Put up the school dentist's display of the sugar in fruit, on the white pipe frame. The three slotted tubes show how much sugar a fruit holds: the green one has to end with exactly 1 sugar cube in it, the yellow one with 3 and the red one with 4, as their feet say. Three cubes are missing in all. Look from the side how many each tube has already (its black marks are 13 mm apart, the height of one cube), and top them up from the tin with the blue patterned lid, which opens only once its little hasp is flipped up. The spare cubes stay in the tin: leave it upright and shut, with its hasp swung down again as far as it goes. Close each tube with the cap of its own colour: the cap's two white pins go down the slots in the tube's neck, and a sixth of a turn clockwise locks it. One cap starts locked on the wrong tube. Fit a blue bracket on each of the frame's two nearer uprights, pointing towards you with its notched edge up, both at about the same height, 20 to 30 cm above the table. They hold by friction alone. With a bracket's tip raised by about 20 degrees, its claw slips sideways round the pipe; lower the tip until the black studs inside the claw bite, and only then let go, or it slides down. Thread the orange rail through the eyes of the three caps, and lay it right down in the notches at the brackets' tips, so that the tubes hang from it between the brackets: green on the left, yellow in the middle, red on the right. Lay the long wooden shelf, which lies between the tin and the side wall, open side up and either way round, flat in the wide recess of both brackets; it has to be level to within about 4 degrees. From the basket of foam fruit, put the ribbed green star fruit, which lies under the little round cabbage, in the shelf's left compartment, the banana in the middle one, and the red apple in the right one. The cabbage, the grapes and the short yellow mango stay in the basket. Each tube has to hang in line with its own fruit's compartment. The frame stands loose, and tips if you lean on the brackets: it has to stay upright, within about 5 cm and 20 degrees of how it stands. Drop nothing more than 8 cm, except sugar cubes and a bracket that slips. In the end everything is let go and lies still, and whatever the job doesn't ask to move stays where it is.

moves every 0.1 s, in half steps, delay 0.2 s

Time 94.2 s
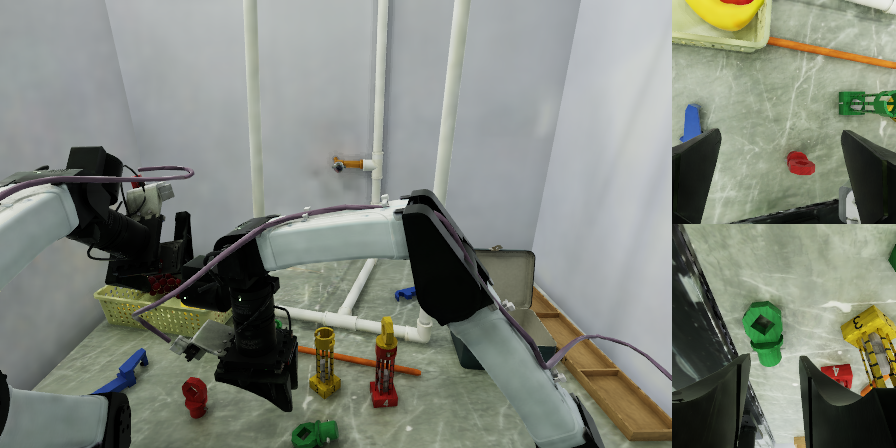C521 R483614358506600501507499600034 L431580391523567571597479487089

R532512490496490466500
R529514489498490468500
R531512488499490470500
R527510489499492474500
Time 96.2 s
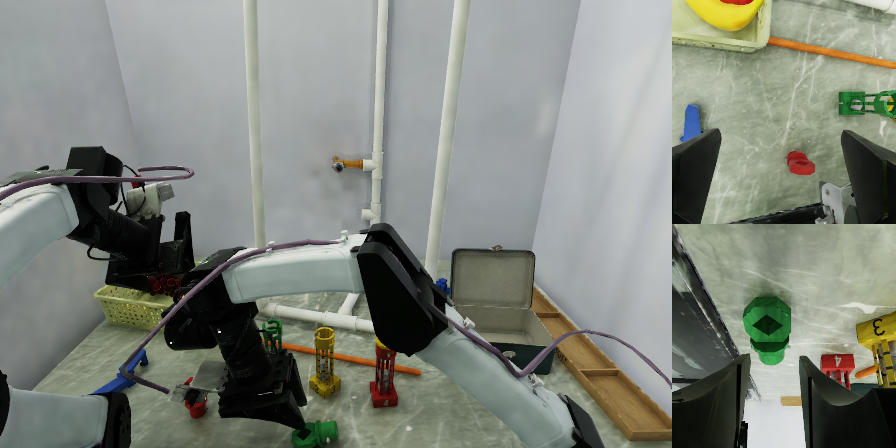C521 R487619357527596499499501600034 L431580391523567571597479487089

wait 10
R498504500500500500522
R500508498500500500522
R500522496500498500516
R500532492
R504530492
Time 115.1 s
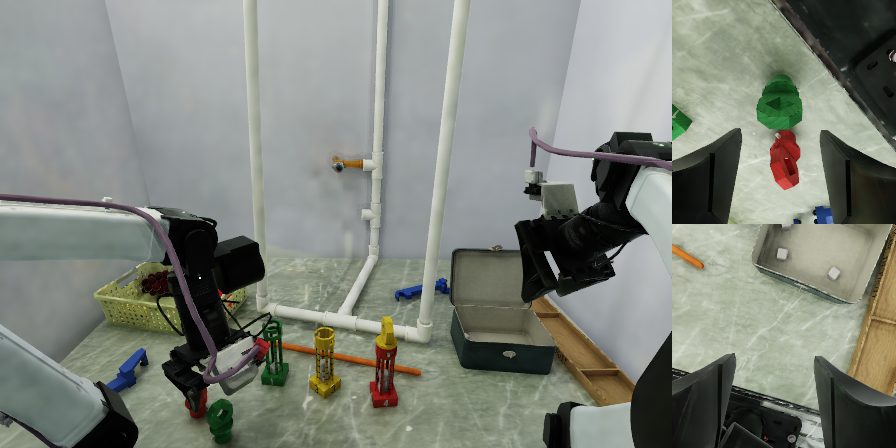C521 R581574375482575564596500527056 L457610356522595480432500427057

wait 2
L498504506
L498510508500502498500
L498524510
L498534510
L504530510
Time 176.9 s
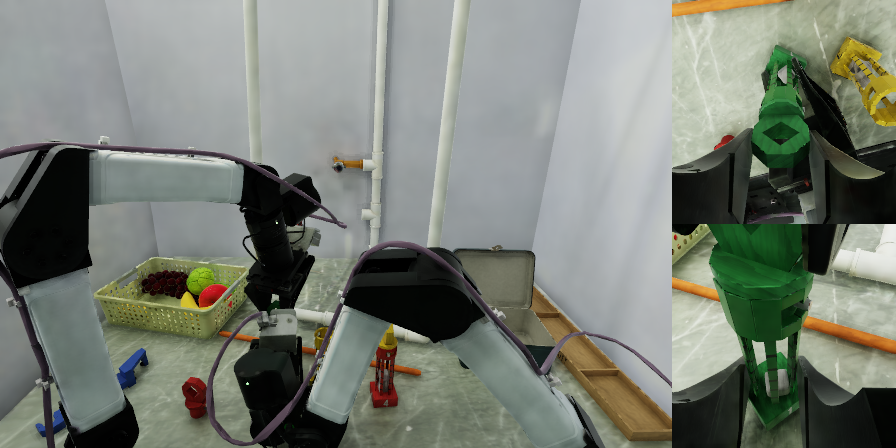C521 R475619392491506599600499509030 L476597389511595528591501459038

L504506496500564500490
L504506496498564500490
L504506496498564500490
L504506496498562498490
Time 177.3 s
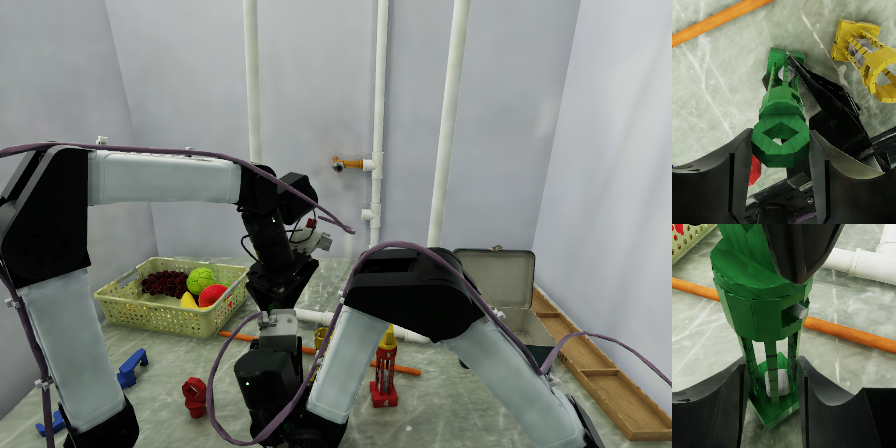C521 R475619392491506599600499509030 L476597389518595523575502434038

L504506496500558498490
L504506496500554500490
L502506496500540500490
L504506496498528500490
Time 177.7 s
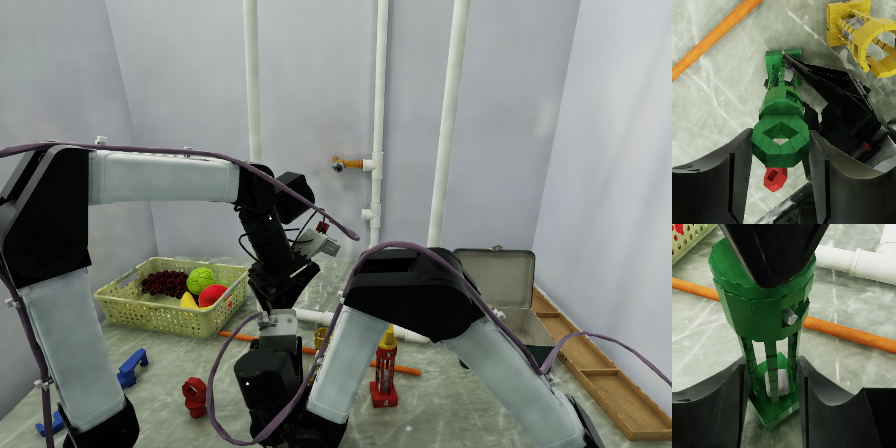C521 R475619392491506599600499509030 L476597389524595518557501418038

L502506496498518500490
L502506496498512500490
L502508496496510500490
L502506496496508500490
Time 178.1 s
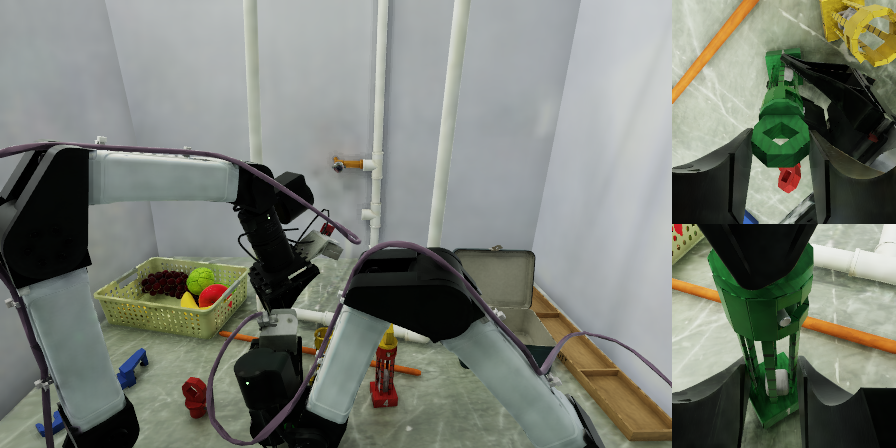C521 R475619393491506599600499509029 L476597389525595517550502413038

L502506496496508500490
L502506496496508500490
L502506496496508500514
L502506496496508500510
L502506496496508500510
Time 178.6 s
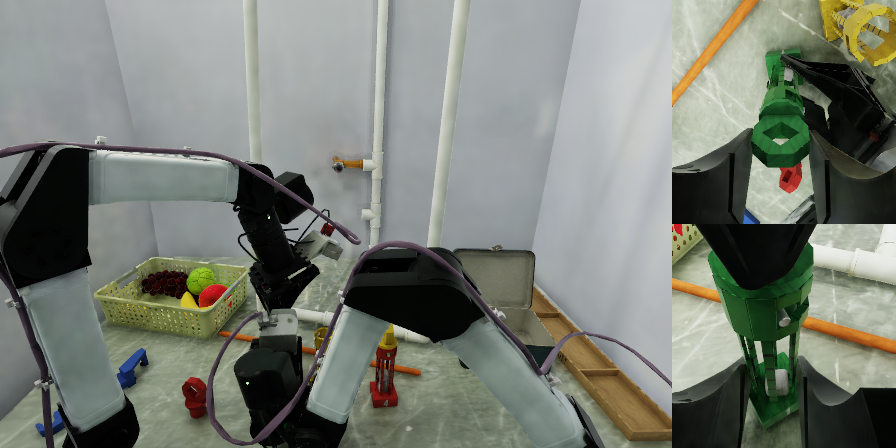C521 R475619393491506599600499509029 L476597389525595517550502413038

L504504496498506498500
R506504500 L504500494
R506504500 L504498494
R506504500 L506496494
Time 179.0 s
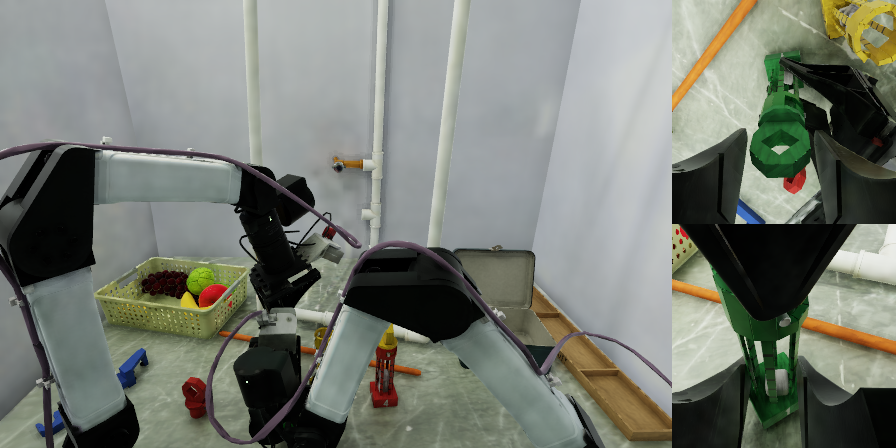C521 R474619393490505599599501510029 L475598390524596515547502412048

R506504500 L506496494
R506504500 L506494494
R506504500 L504492496
R504502500 L502478496
R504502500 L500466498
R504504500 L498446498
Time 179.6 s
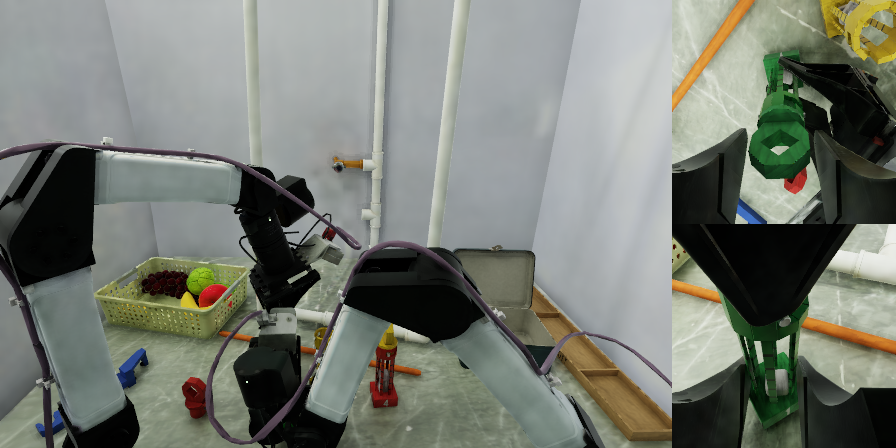C521 R474619393490505599599501510029 L476598389525596515546502411048

R504504500 L496426502
R504502498 L496426508
R504502500 L492438508
R504502500 L490464502
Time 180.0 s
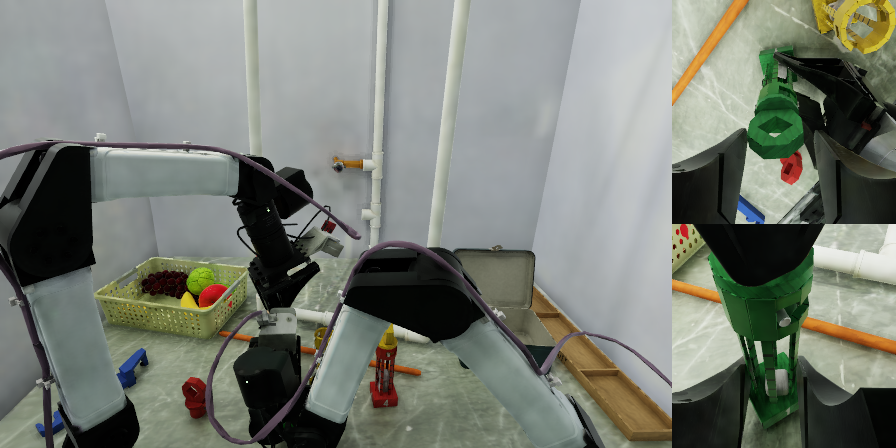C521 R474619393490505599599501510029 L476592389527595514546500411048

R506502500 L492476502
R504502500 L494482506
R504502500 L498482510
L501482512
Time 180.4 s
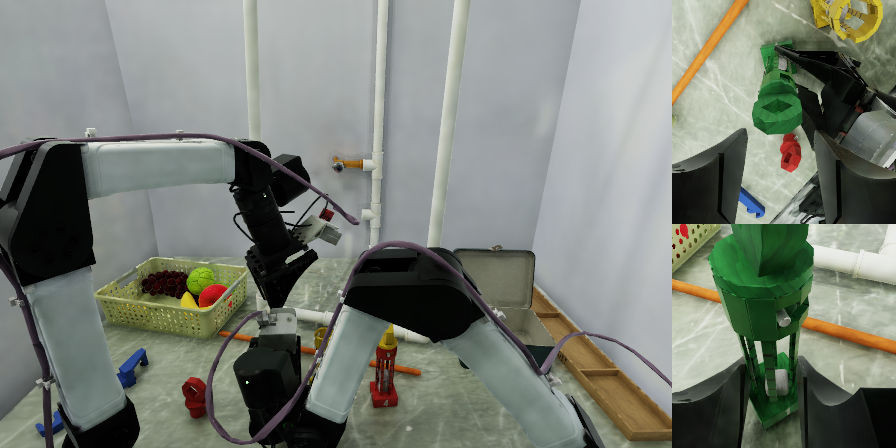C521 R475619392490505599600500510029 L475589388526596512546499411048

L501482514
L501484512
L498492508
L496500504
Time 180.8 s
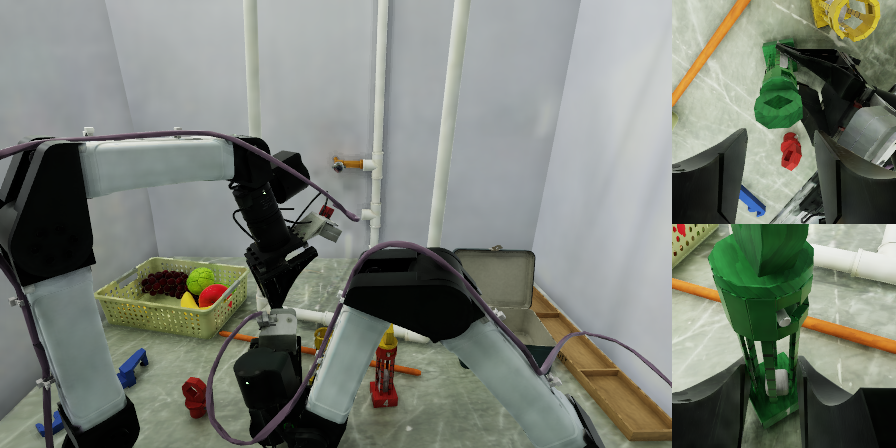C521 R475619392490506599600500510029 L475588389527595513546500411048

L496502504
L496502504
L496502504
L498502504
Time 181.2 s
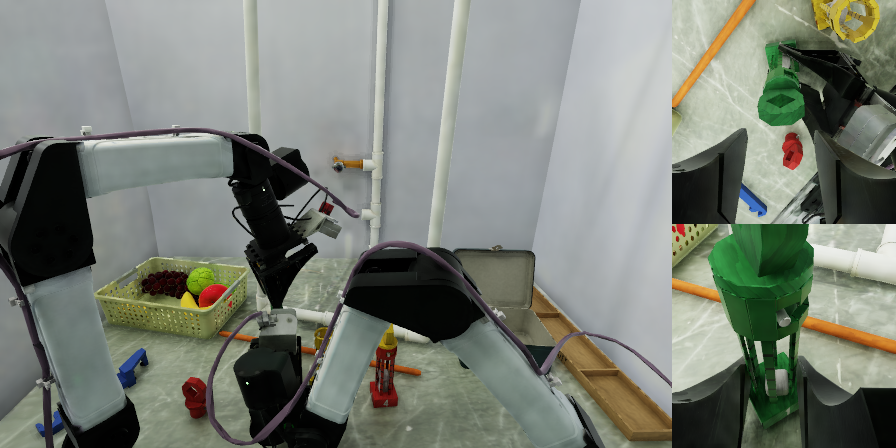C521 R475619392490506599600500510029 L475587389527595514546500411048

hold
hold
hold
hold
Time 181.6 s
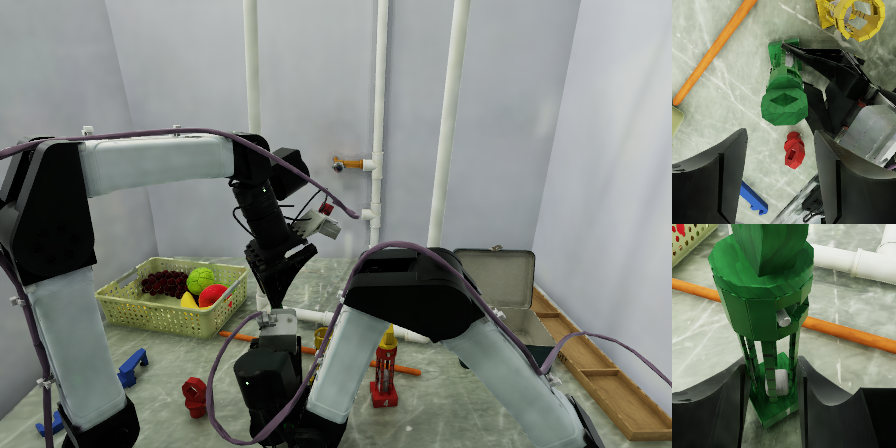C521 R475619392490506599600500510029 L475587390526596514546501411048

hold
R500500500500500500521 L500500500500500500517
R500500500500500500521 L500500500500498500517
R500500500500500500516 L500500500500498500512
hold
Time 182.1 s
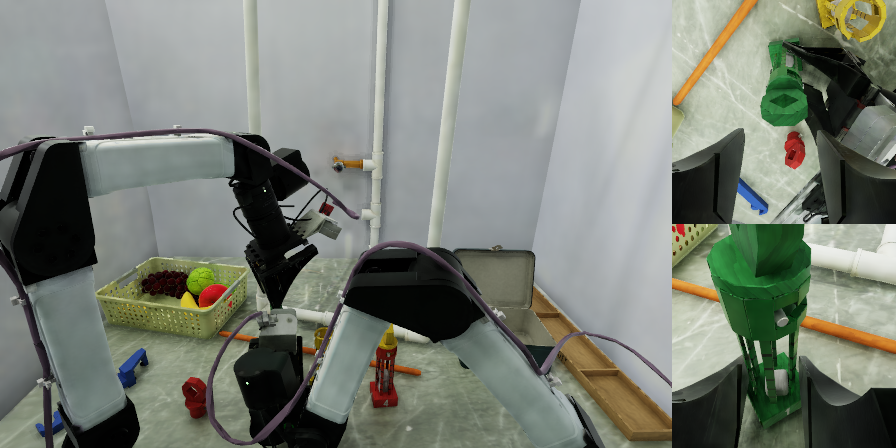C521 R475619392491505599600500509049 L475587390526595515546501411064

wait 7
R500494498
R500488498
R501486488498496500500
R505484478498494500500
R508482466498490502500
R502478456496486506500
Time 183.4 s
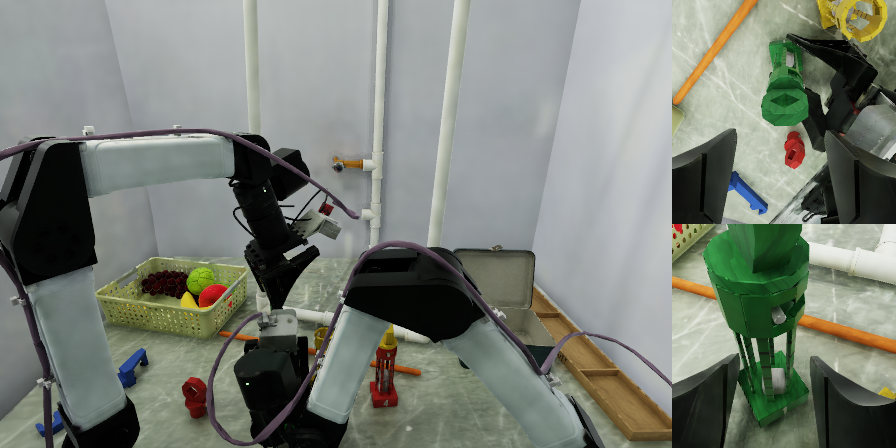C521 R477620392491506599600497509049 L475587390526596515547501412064

R502484450496486504500
R504492450494486504500
R511506445488488499500
R521518439482490495500
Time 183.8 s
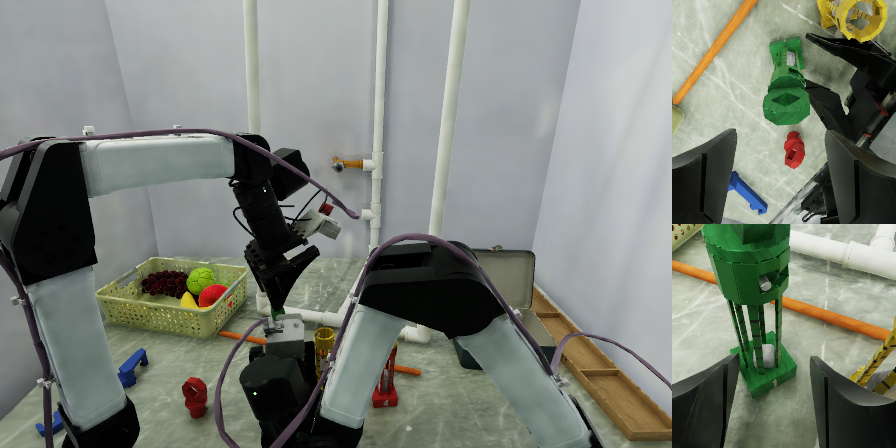C521 R479619385485508599599497515049 L475587390526596515547501412064

R527504429474494495500
R532492420468498498500
R535488430468500498500
R545480440468500494500 L502500500
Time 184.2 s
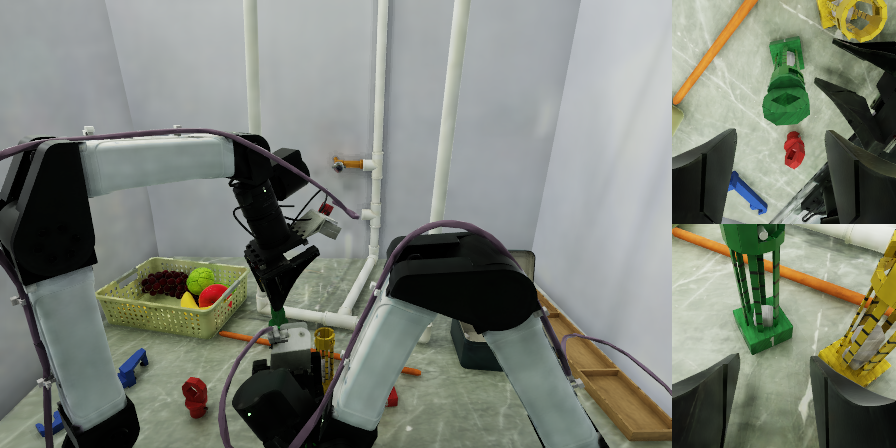C521 R482619375481517597598497519049 L475587390526596515547501412064

R563478447465498488500 L502498500502498498500
R576472450467496484500
R578462458467494488500 L506494494506494494500
R582458466469492489500 L507492488512490491500
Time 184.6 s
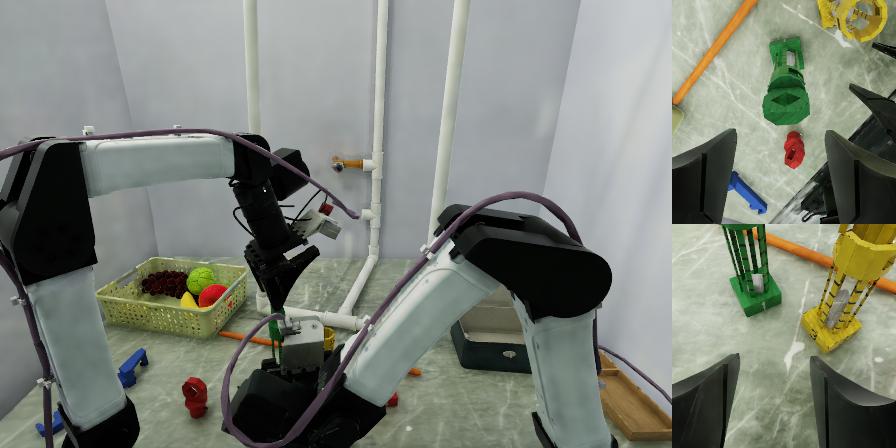C521 R488614367481531593598498521049 L475587390526596515547501412064

R583466474474490491500 L507490482513488489500
R591474482475490487500 L509488470517486485500
R591478485477490487500 L512488465521484483500
R592478489477488485500 L514490461523480481500
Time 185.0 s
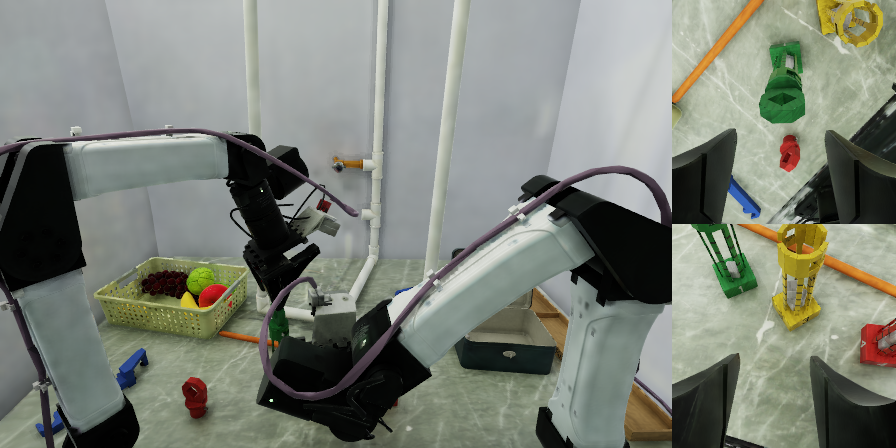C521 R499605363477542588597502525049 L476585388528594521552504414064

R568490495483492485500 L513494475517484485500
R572490498485492483500 L515496483519482483500
R576492498485490479500 L519502487521480483500
R594488497483488479500 L523508477523480483500
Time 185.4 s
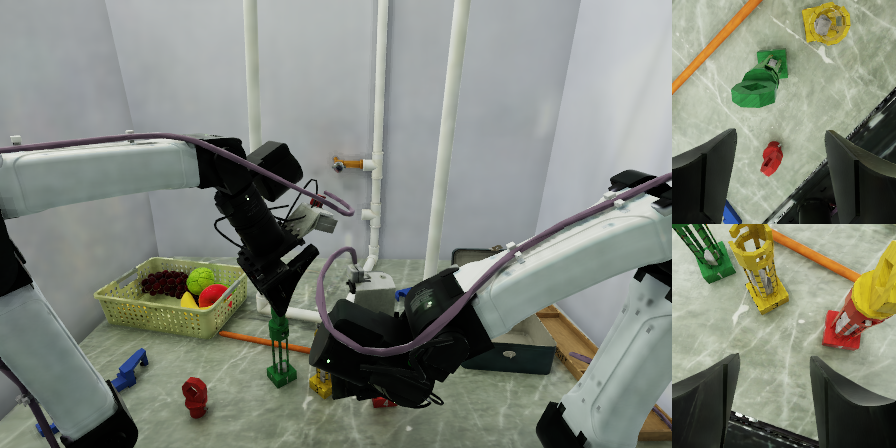C521 R509600362473549583596504528049 L477583382534588531557507418064

R572488498485490483500 L519500483519484485500
R572490498485488483500 L524498493521482481500
R576496498483486479500 L528504497523478479500
R588492498481484479500 L532512490525478477500
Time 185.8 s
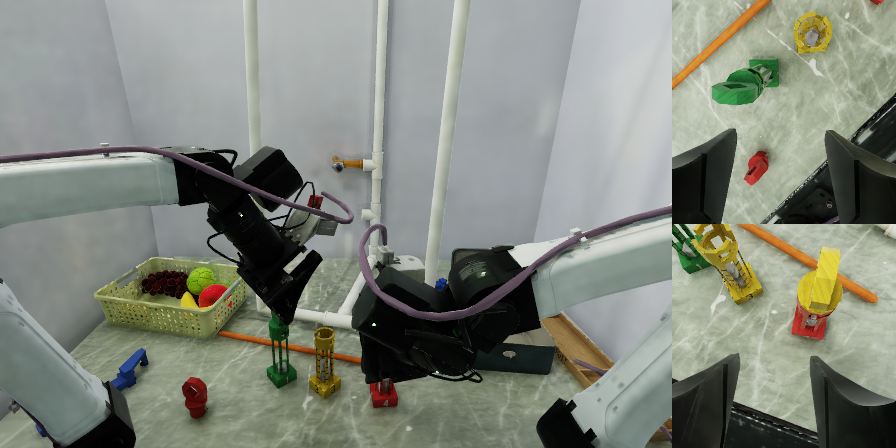C521 R520595362471554579595505531049 L480583378538583541562510422064

R594482497481482481500 L541512486529478473500
R594482495479478481500 L546508494530474468500
R582488492479476479500 L546506500531474470500
R576482492479472481500 L552512501530472466500
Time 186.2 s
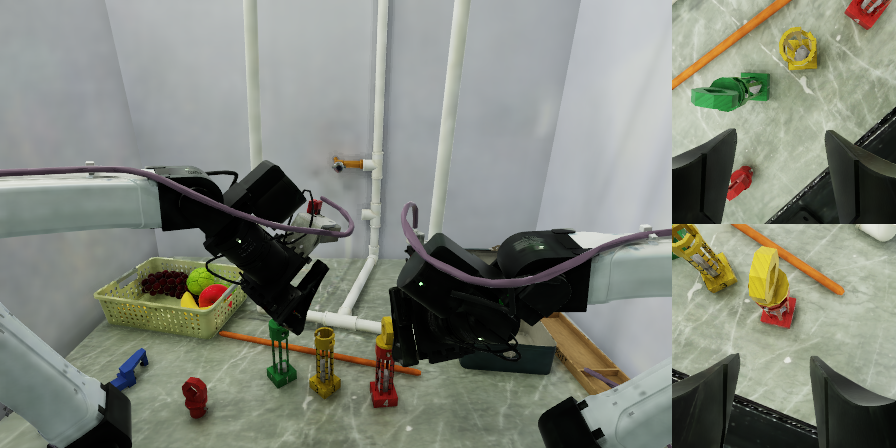C521 R531591364470560575594505533049 L484586373541576550567512427064

R570472491479466485500 L556514501532470464500
R556466493481468489500 L550516504528472467500
R552462495486466493500 L554516503528472465500
R548462496488464495500 L558522507528470463500
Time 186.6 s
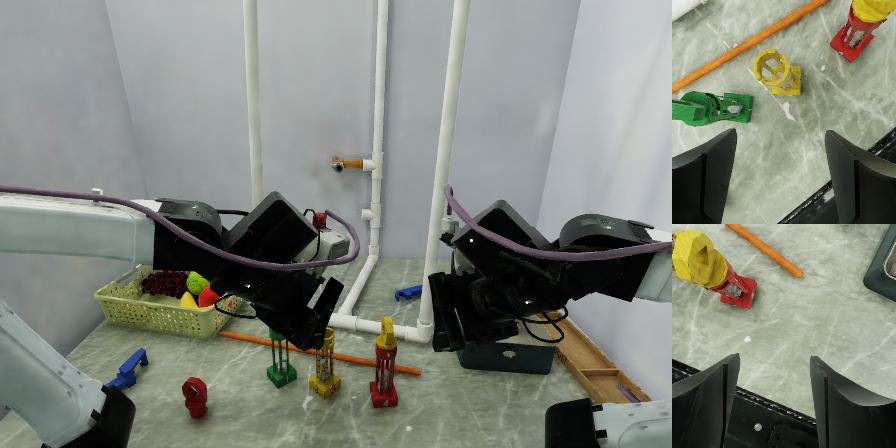C521 R548587366472567568594503535049 L493590369546563563574513434064

R546460500492466498500 L556530503528472465500
R546456508496472500500 L556534501526474467500
R541456510498474500500 L554528503526474463500
R543458518500478500500 L556528503526474461500
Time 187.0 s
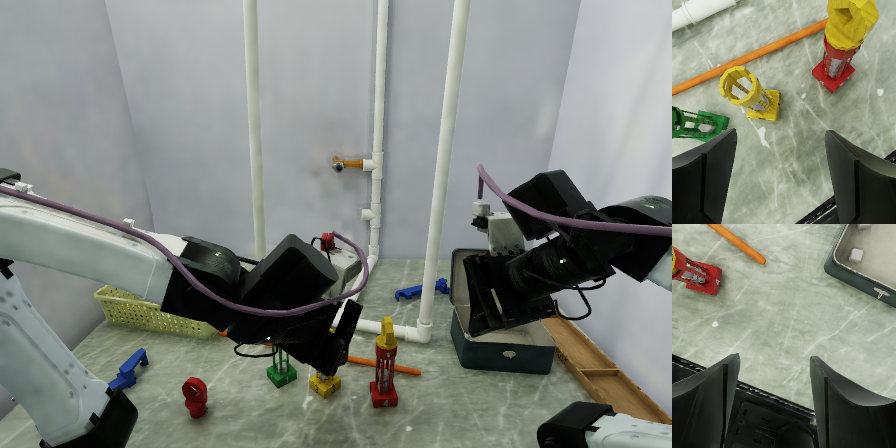C521 R560583368474572565594502535049 L500595368546551572580511441064

R521468515500478502500 L536516504521478469500
R523472517500482500500 L534520506521478469500
R531472521500488500500 L536524504520478465500
R549466528502500498500 L538540500522478467500
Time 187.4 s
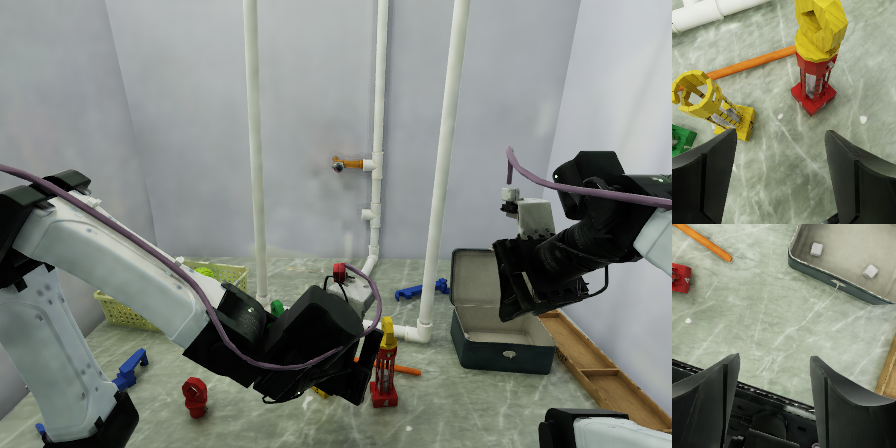C521 R570579370477574564595501533049 L508602367546538580585508447064

R558468531498514498500 L536560498523478471500
R549472528492516498500 L534556502526476467500
R529476521494510500500 L522530507521480469500
R507480520490518500500 L511522511521482475500
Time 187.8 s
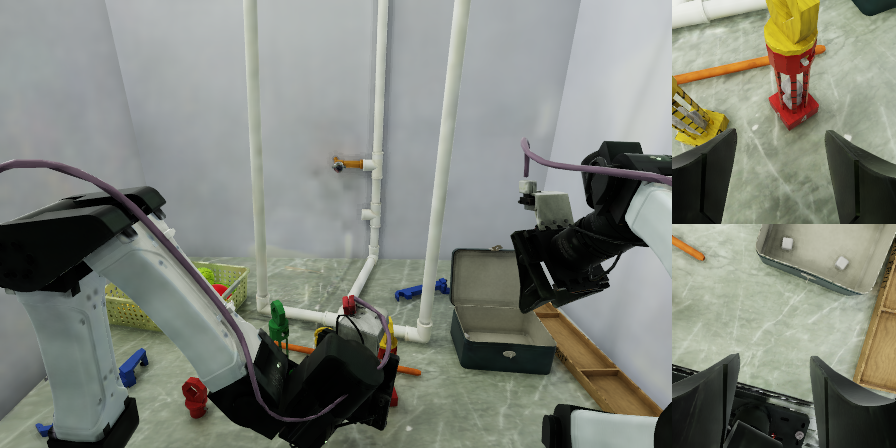C521 R580577373485577562597500524049 L517613366543525587589503455064

R487486517484528499500 L503512516521482477500
R453488514482528501500 L499516514517486487500
R433490515482530503500 L491524510514490497500
R437496513486532503500 L490506506510492500500
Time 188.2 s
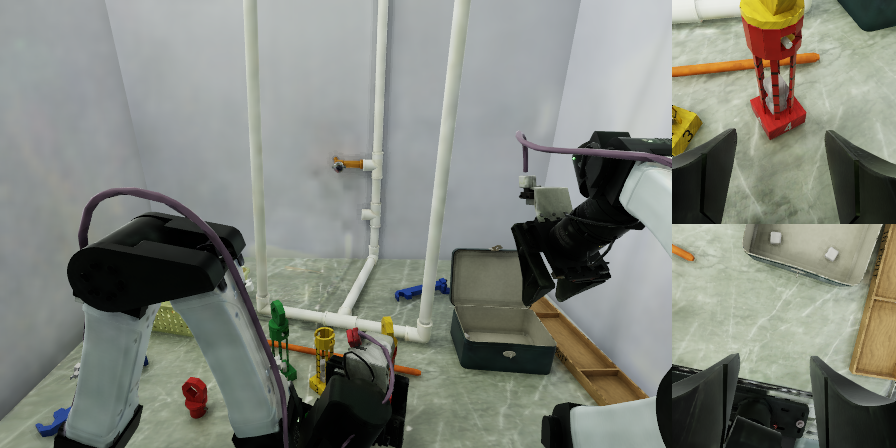C521 R578575375489582557598499519049 L519620368539514591592500461064

R436494509488532503500 L490494504506494498500
R432492509490530504500 L490498504504496500500
R422492510490524504500 L490498502
R444492511494520504500 L490500502
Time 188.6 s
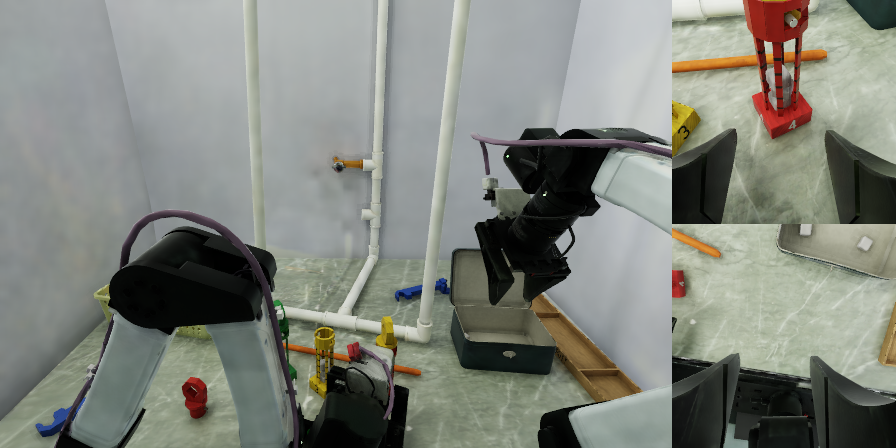C521 R566577376492587549599501514049 L519621368538511592593500462064

R442492509494520504500 L488500503
R436492505492518502500 L488502503504496504500
R416494504488514503500 L488504503504496504500
R436496505490510502500 L488506501
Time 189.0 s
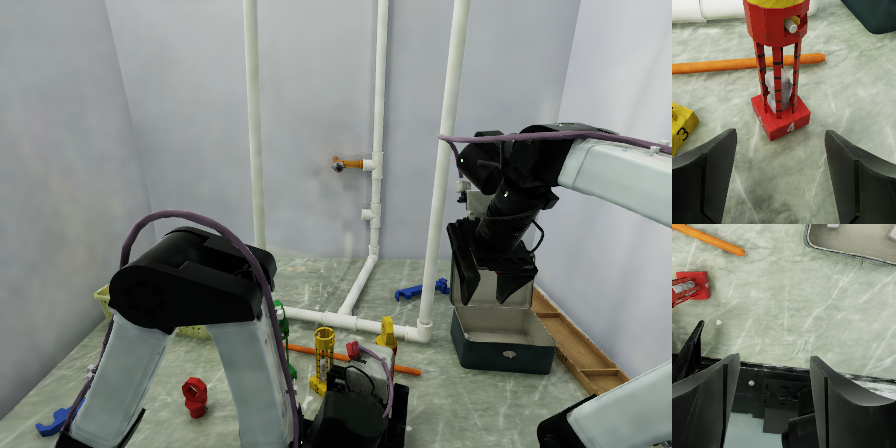C521 R557577376494589545600502510049 L520620368538510592593499462064

R440498505490514502500 L492506500
R436496501488514501500 L494504498
R416496502486512501500 L496502498
R434500501488510501500 L498504498
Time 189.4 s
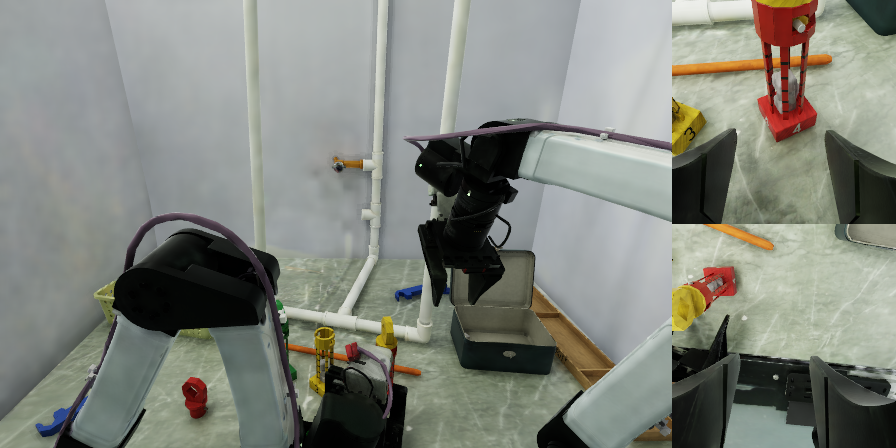C521 R545578376495592539600503507049 L518620369536509593593500464064

R442506501488512501500
R448504499488512501500
R440500501488508501500
R440504501486506501500
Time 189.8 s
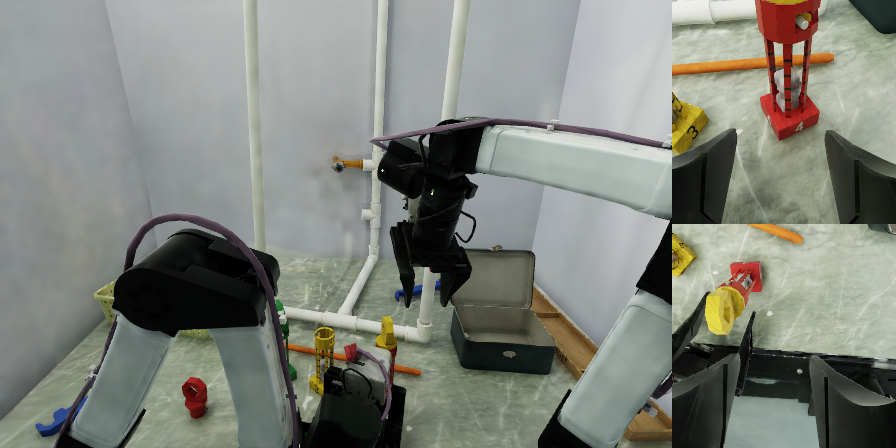C521 R535579376496594533600503505049 L518621369536509593593501464064

R462504498488506501500
R472506495488506501500
R474508493488504501500
R472508495488504501500
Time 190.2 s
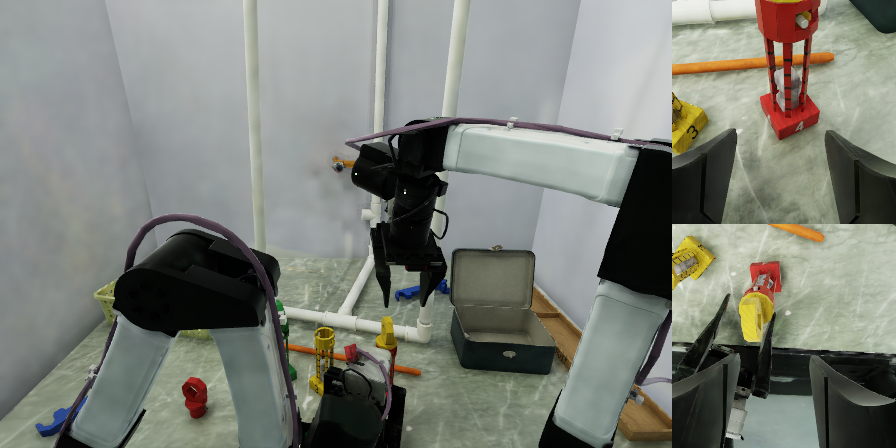C521 R528580377497595530600502503049 L518621369536509593593501464064

R470510495488502501500
R474510495488502503500
R476506493488502503500
R480508495490502502500
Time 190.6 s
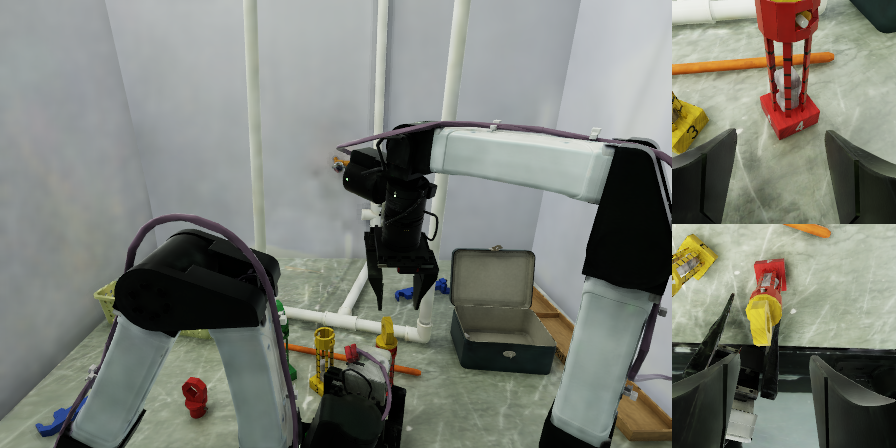C521 R525582378499597526600501501049 L518621369536509593593501464064

R482510499490502500500
R486508497492500500500
R488504497492500500500
R488500497494500502500
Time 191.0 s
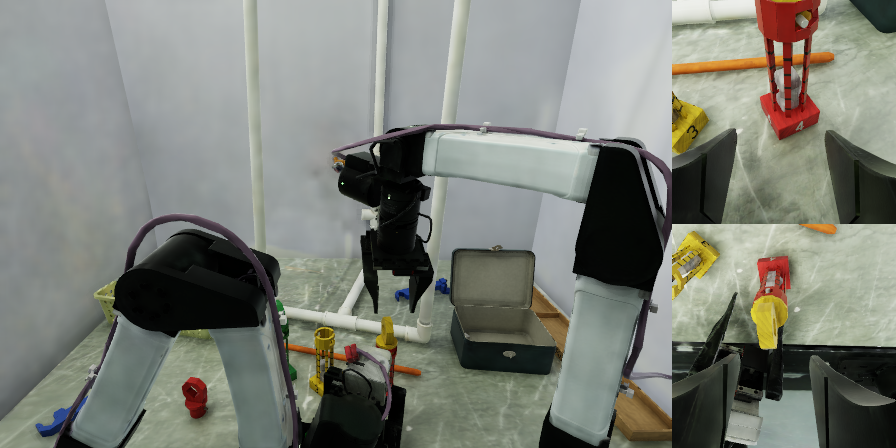C521 R524584378499597524600500501049 L518621369536509593593501464064

R488498497
R490498496
R490498496
R492498496
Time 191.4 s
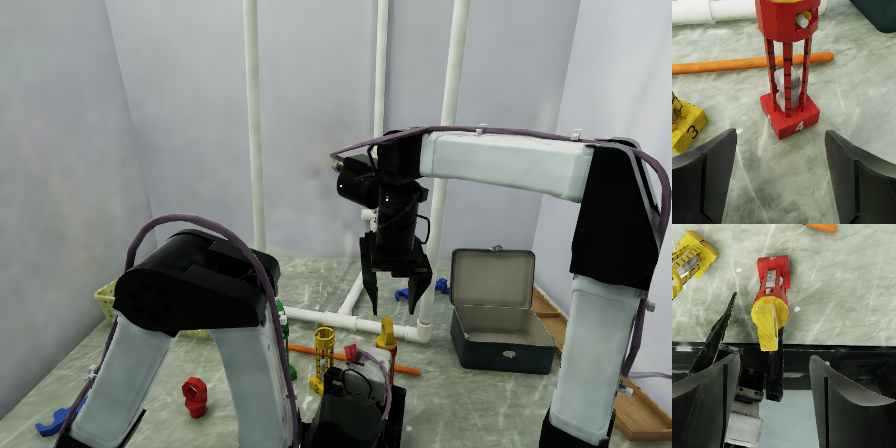C521 R524584378500597523600500501049 L518621369536509593593501464064

R494500496
hold
hold
hold
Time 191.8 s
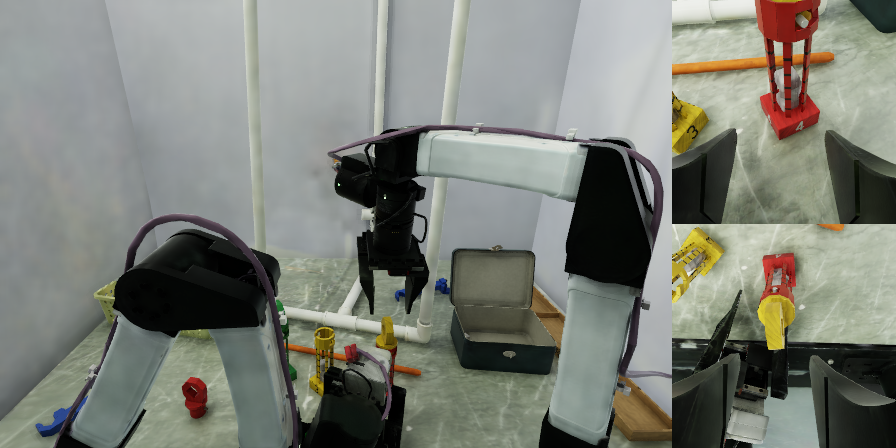C521 R523584378499598521600501501049 L518621369536509593593501464064

hold
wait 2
R500506502502496500495 L504498504
R498512502502494500495 L506498510500498500500
R498526502502488500490 L511498517500496500500
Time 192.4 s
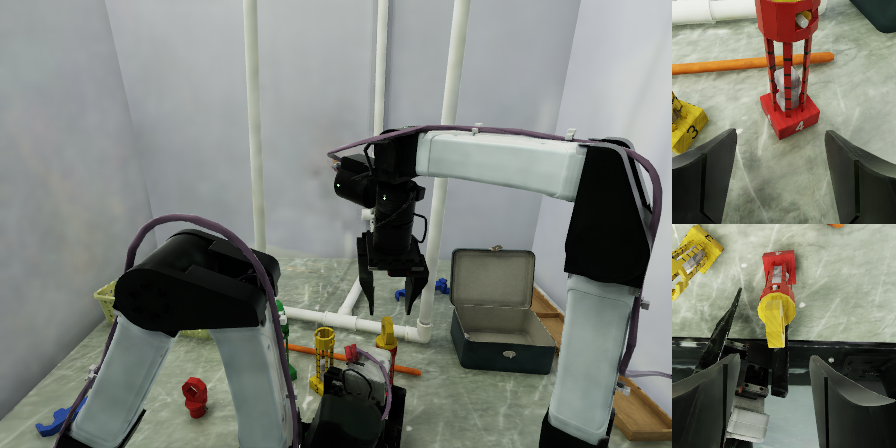C521 R523584377499598521600501501048 L518621369536509593593501464064

R496542504502484500493 L515500527502492500500
R498554504500484500495 L522496533502490498500
R496550506502486502500 L522494539504490498500
R494534508504490504500 L517490529502492496500
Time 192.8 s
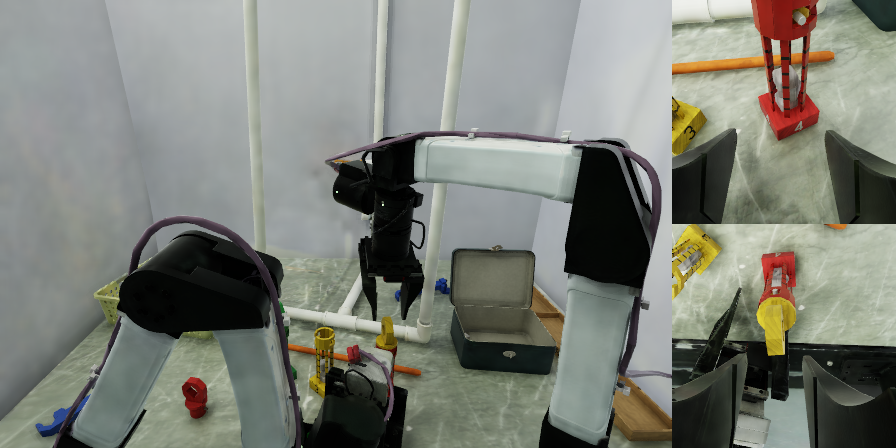C521 R523589377500598519600500504039 L519622370534509593594502465064

R494524510504492504500 L519488527502492496500
R496518508504494504500 L521486527502492494500
R498516506504494504500 L519488527502492494500
R502514504 L515492527502492498500
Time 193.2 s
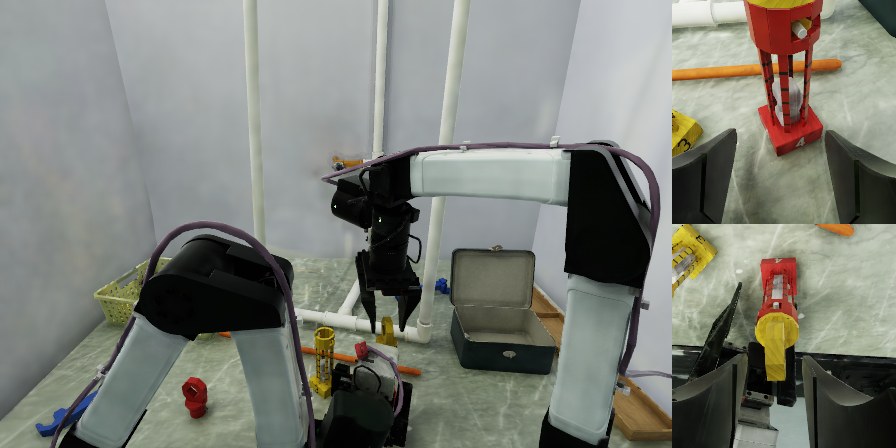C521 R522593378498598520600501506038 L521622374531508595595502468064

R502508502 L513490525502492496500
R502504502 L517488525502492496500
R504504502 L515488523502494496500
R506504502 L513490523502492496500
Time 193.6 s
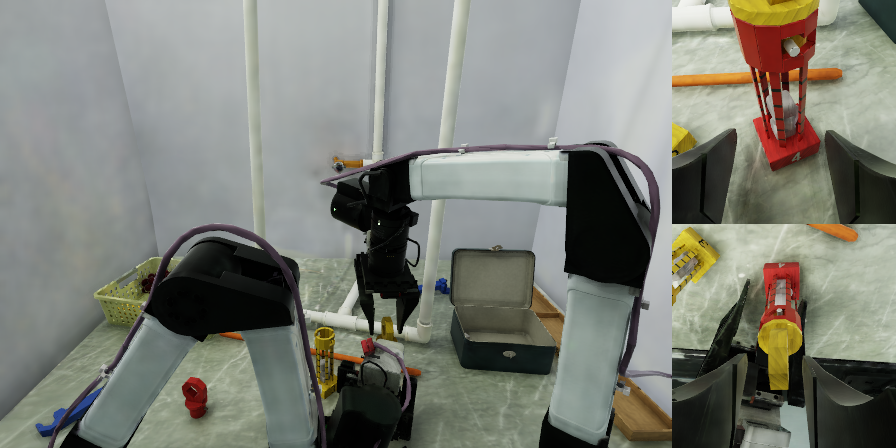C521 R522594378498598520600501507038 L522623376529508595596502471064

R506502500 L511490523502492496500
L511488519502494494500
R500494500 L509488518502494494500
R500494502 L507488514502496494500
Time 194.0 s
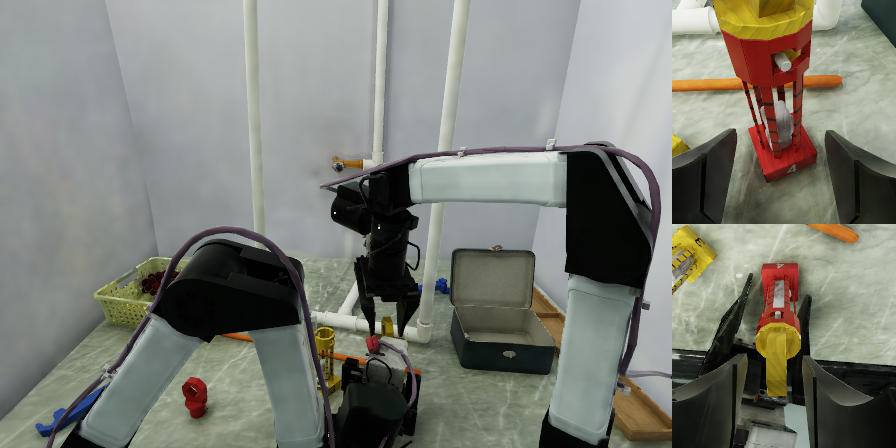C521 R522595378498598520600500509038 L523623378527507596596503472064

L507488512502496494500
L507486512502496494500
L507486512502496494500
L506486510502496496500
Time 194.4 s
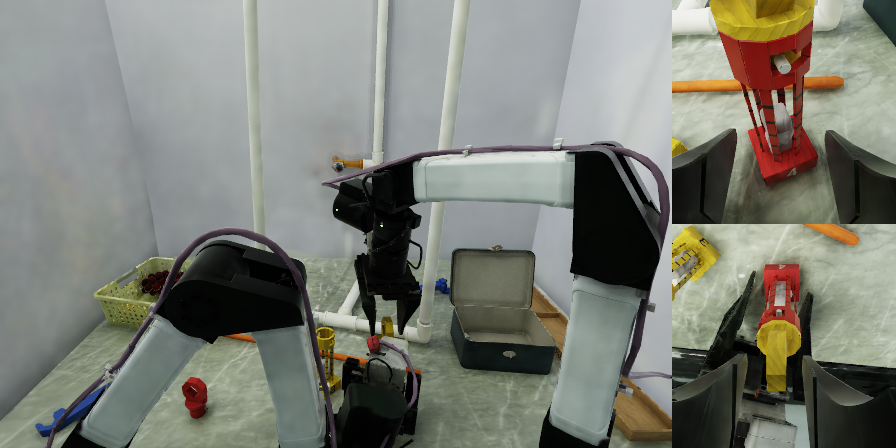C521 R522594378496598521600502510038 L523623379527507596596503473064

L502492506
hold
hold
hold
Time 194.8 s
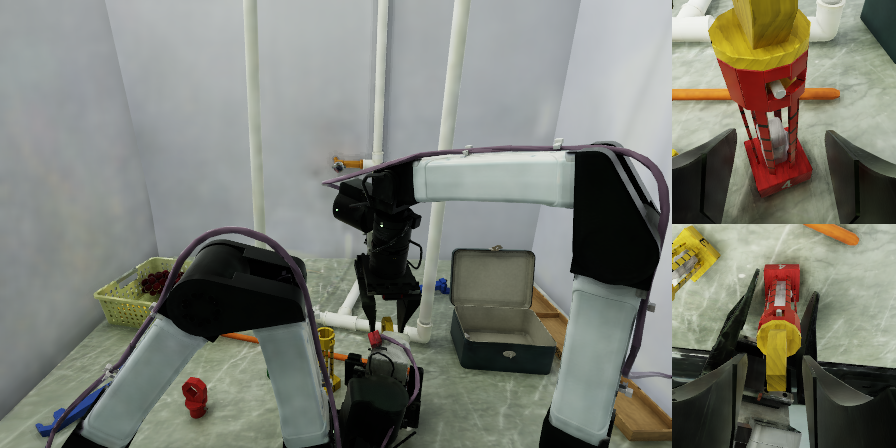C521 R522594378496598521600502510038 L525621380526506596597501474064

L494502500
L490502502
L488502503
L486502503
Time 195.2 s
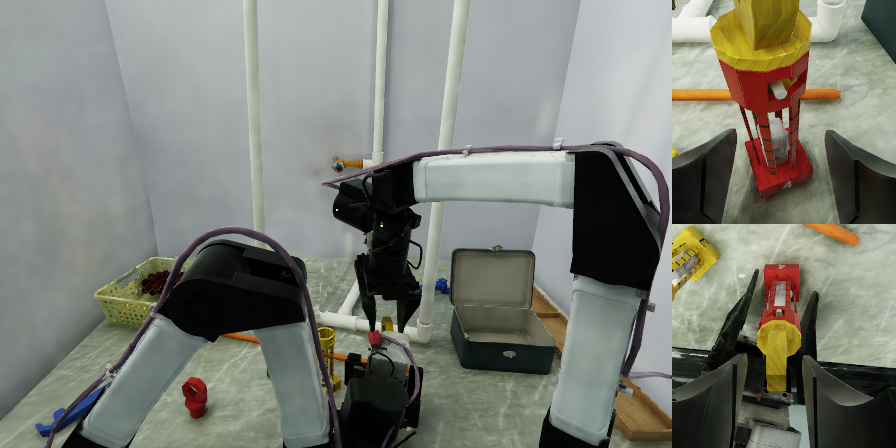C521 R522594378496598521600502510038 L524621380526506596597501474064

L486504503
L486504501
L486506501
L486506499
